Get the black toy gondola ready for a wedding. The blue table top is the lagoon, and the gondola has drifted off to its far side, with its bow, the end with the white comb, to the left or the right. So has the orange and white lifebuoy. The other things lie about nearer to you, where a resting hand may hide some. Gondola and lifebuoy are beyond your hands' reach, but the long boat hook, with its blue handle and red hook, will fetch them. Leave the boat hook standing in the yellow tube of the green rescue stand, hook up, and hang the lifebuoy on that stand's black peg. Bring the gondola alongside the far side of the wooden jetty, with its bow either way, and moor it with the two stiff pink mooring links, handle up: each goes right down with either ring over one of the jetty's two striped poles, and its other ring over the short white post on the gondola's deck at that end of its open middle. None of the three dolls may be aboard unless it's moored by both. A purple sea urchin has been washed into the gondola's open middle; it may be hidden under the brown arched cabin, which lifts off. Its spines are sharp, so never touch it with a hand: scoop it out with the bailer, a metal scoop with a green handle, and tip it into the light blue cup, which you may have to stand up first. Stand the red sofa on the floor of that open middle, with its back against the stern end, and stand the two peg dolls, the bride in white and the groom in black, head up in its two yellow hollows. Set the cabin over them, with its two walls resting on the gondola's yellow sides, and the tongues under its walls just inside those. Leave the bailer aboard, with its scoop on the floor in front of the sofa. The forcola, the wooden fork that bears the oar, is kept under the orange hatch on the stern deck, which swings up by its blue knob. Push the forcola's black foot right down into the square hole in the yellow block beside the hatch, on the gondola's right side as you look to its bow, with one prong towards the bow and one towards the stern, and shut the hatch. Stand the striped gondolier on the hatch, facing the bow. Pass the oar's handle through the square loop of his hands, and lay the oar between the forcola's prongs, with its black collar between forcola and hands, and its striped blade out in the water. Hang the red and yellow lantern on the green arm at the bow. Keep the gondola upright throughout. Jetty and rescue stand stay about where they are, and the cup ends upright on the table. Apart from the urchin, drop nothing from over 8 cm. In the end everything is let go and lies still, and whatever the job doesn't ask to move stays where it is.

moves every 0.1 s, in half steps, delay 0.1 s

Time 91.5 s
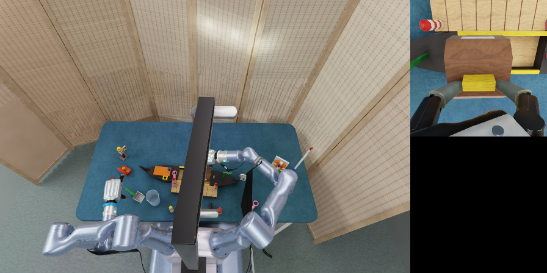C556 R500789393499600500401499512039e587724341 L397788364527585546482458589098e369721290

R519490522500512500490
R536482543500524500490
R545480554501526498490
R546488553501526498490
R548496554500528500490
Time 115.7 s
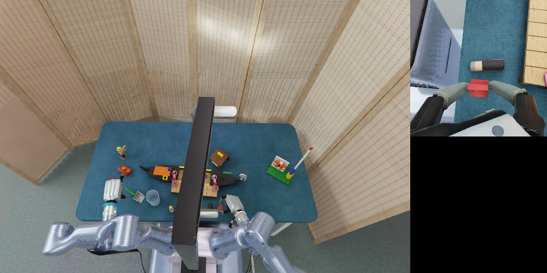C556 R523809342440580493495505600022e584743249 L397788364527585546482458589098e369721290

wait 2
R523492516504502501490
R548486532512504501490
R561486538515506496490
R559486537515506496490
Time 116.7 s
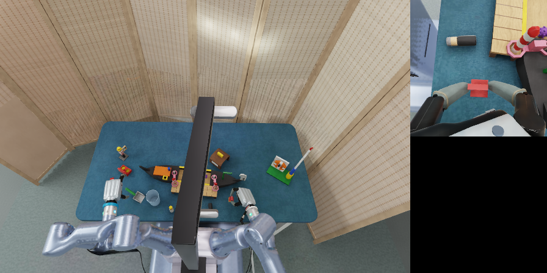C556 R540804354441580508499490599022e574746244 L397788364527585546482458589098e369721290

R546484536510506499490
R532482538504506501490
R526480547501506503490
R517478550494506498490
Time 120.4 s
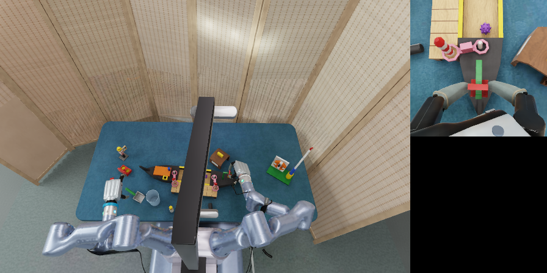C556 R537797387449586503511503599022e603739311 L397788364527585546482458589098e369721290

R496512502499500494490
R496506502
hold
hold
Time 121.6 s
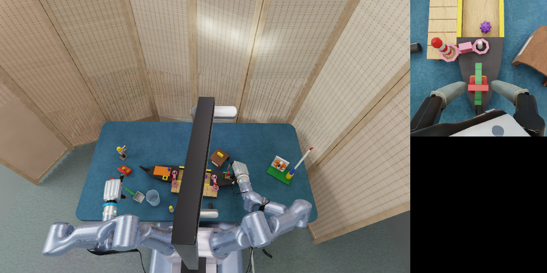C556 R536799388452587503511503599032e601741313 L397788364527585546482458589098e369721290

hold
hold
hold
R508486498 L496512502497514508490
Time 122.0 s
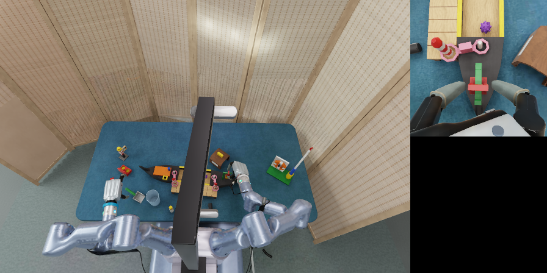C556 R536799388452587503511503599033e601740313 L397788364527585546482458589098e369720291

R516474498 L491524506494528516490
R532462500502500511500 L488530507493534522485
R543460497503500521500 L490528508492534523490
R557460495503500524500 L490528508493534522485
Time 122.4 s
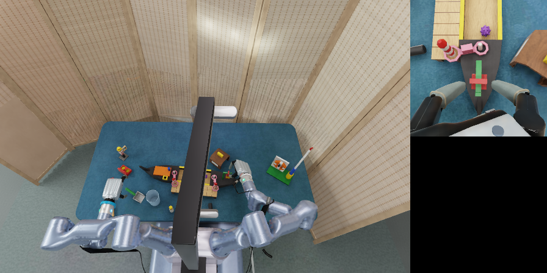C556 R539793387446584503510503599033e605735309 L396793365526589537502461592082e369717295

R552462494503500524500 L490526508494530520490
R541474496503500517500 L493518503496520514500
R519488496501500506500 L495520504496524514491
R507498497 L491526506493530517490
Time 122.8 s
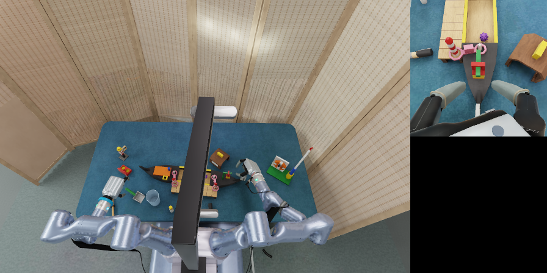C556 R547787387435576505510502599033e610727295 L394797366522593529523466591067e369714301

L494518506496520514500
L495514504497518512490
L494518501496520514490
L492518504496522514500
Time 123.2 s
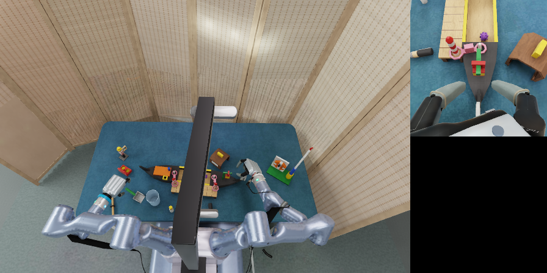C556 R548787387435576505511502599033e610727295 L393801367517596523540472587051e369714305

L496512502497514508500
L498510503498510506490
L499512502496512507489
L496514502496514509495
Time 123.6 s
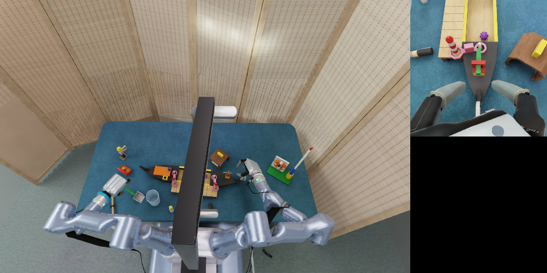C556 R548787387435576505510502599033e610726295 L392803367514597519550476584041e370714308

L496514502498516511500
L497512501497514508500
L502506501498508503500
hold
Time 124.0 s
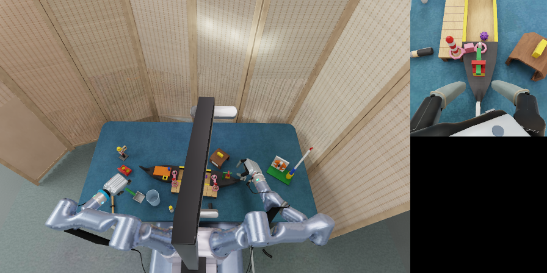C556 R548787387435576505510502599033e610726295 L391806368510598517558481579038e371715311

hold
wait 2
L500524500
L502548501500498500500
L503554499
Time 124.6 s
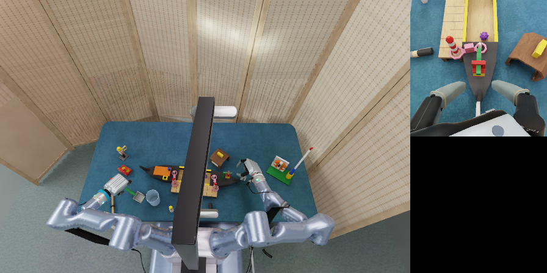C556 R548787387435576505510502599033e610726295 L391809368510598516559481579038e371717311

L501546503
L499534504
L502526504
L501512503
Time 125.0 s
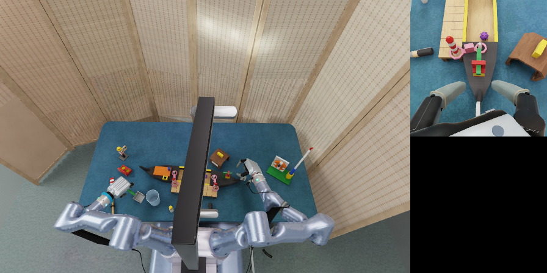C556 R548787387435576505510502599033e610726295 L391817368510598516559482579038e372726311

hold
L498498503
hold
hold
L497500501500498500464
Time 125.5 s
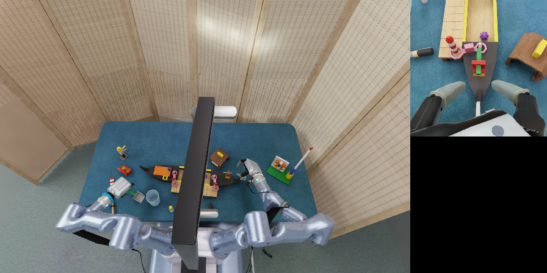C556 R548787387435576505510502599033e610726295 L392819369510598516558481579038e373727311

L498500499500498500464
L500500500500500500491
L500500500500500500491
L500500500500500500491
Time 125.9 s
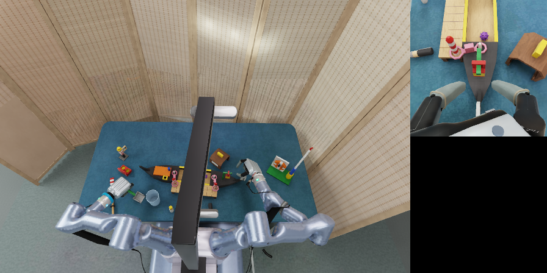C556 R548787387435576505510502599033e610726295 L391818369510598516558481580014e372727311

L500486500
L500472500
L499450502
L499440502
L497460501
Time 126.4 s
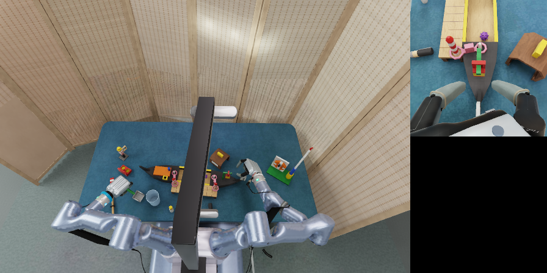C556 R548787387435576505510502599033e610726295 L392812368510598516557481580014e371721311

L497486501
hold
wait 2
L522490517502498501491
L542482538501496503491
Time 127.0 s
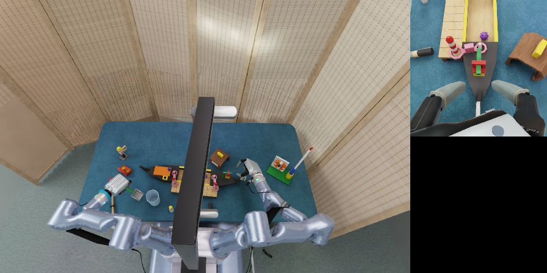C556 R548787387435576505510502599033e610726295 L392808369509598516557481580014e371716311

L555474551500496500491
L534482535
L534484532502496501491
L540482541501494503491
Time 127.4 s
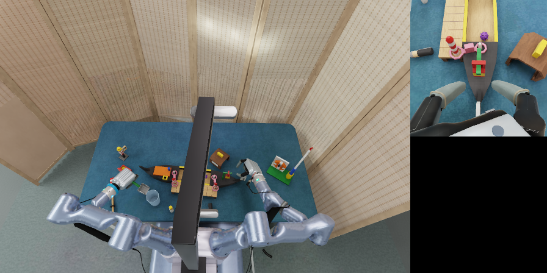C556 R548787387435576505510502599033e610726295 L400805376508598517556482581014e372711315

L555472551500494500491
L534482535
L534484532500496500491
L541482539501494503491
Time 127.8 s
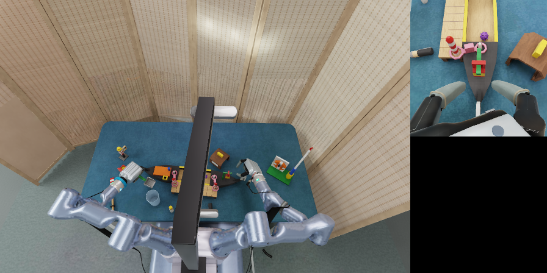C556 R548787387435576505510502599033e610726295 L408801384506598517553482583014e373708319

L558472551502494501491
L537482532
L535484531498496499491
L541482539499494502491
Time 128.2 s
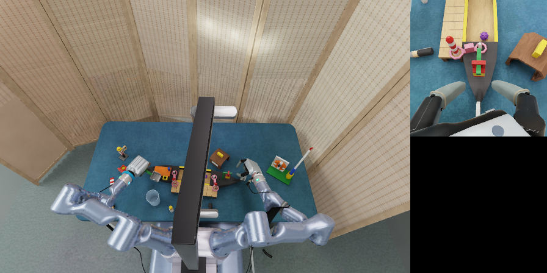C556 R548787387435576505510502599033e610726295 L416798392503598518551483584014e375706323

L558472551503494499491
L539484531
L545488526498496499491
L554490531499494502491
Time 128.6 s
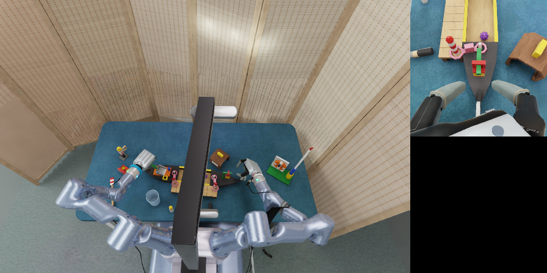C556 R548787387435576505510502599033e610726295 L424794400501598519548483586014e379706328

L569484534501494498491
L568494521501492498491
L574500511500492500491
L573504506498494499491
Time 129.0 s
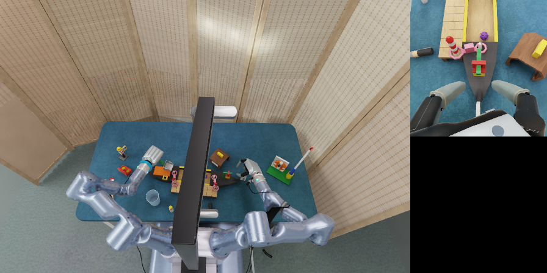C556 R548787387435576505510502599033e610726295 L436792405498598520544483588014e385708337

L570510496500492500491
L570516489502492501490
L580520481498492499490
L548512489
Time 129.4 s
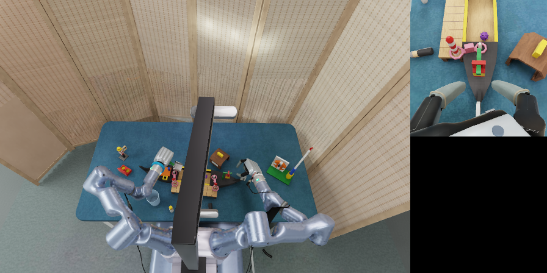C556 R548787387435576505510502599033e610726295 L450795404495598520540483590014e394716345

L549514487500496500490
L555516486501492503490
L575518481500494500490
L551514488
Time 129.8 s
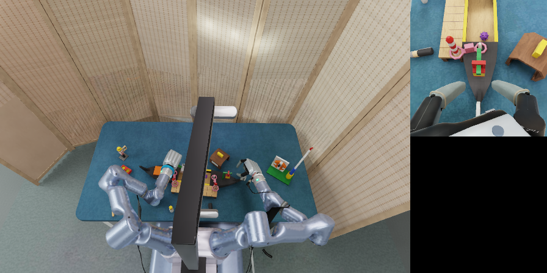C556 R548787387435576505510502599033e610726295 L461798401493598520537484592014e405725350

L540512491500496500490
L533510493502494501490
L537510491
L529508493500496500490
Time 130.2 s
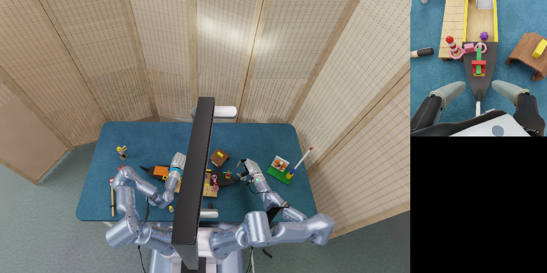C556 R548787387435576505510502599033e610726295 L469800399492598520534484593014e414731352

L522506496
L519504496502498501490
L514504497
L514504497500498500490
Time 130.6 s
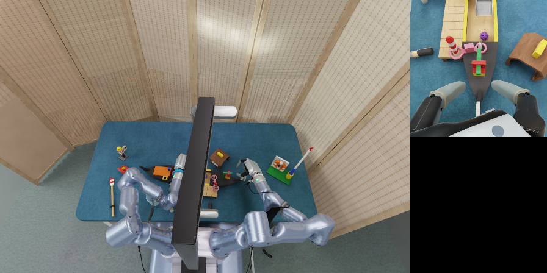C556 R548787387435576505510502599033e610726295 L473801398491597520533484593014e420735353

L514504497
L514502497500498500490
L511502498
L506502499
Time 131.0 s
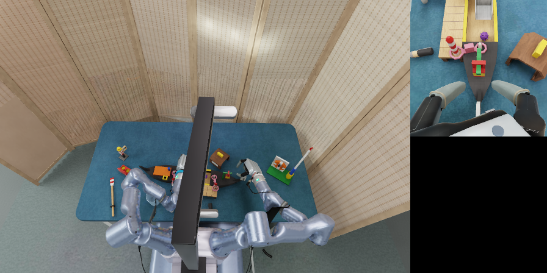C556 R548787387435576505510502599033e610726295 L476802398491598520532484593014e422736353

hold
hold
hold
L502518504
L504538505
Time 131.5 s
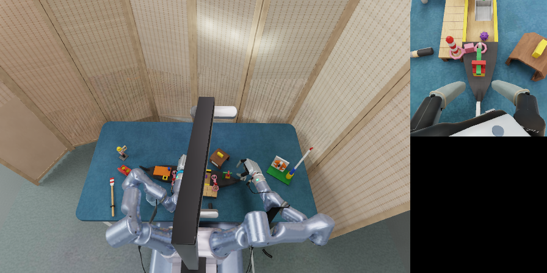C556 R548787387435576505510502599033e610726295 L476803398491597520532483593014e423737352

L504550501
L506550499
L505538496
L505528496
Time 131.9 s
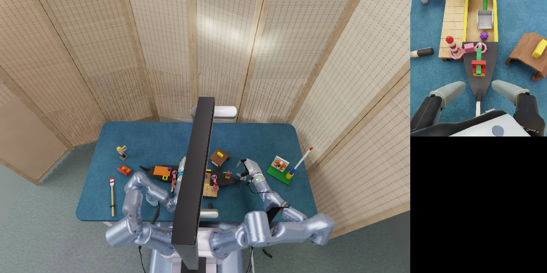C556 R548787387435576505510502599034e610726295 L477811398491597520531483594014e426742350

L516516498499500497490
L527508496
L538504494499500494490
L538504494499500494490
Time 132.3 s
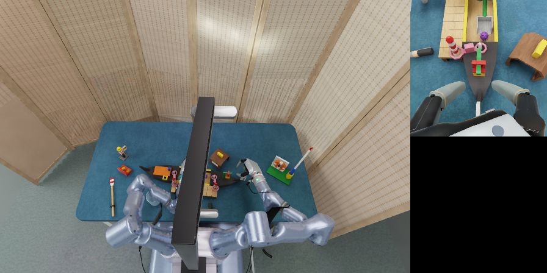C556 R548787387435576505510502599034e610726295 L481814398492598520531483594014e428744349

L534504496499500494490
L532504495499500494490
L528504495
L525504495499500494490e525496502
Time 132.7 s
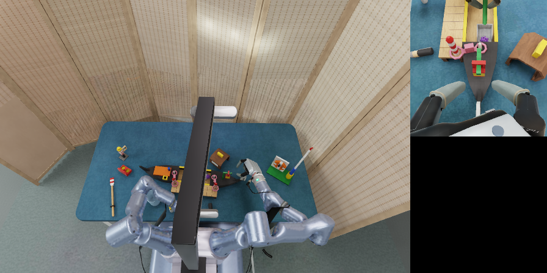C556 R548787387435576505510502599034e610726295 L487815397495598520530483594014e432746348

L509506497499500487490e501492506
L493508500498502482490
L485510504497500479490
L485510504497500479490
